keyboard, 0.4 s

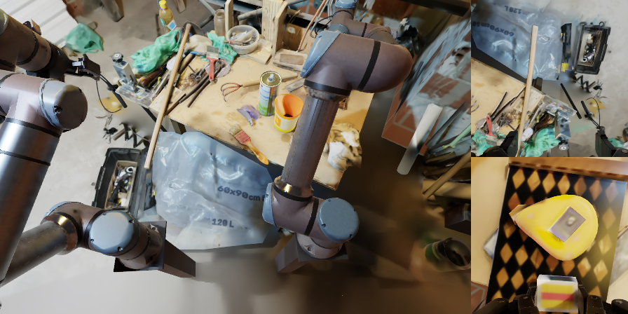R 426 900 936, 15 99 1, -96 14 25, 46. L -429 536 528, -3 88 47, -100 -1 -6, 87. Camera 962, -2 89 46, 100 2 0

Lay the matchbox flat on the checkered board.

R> f15 x1
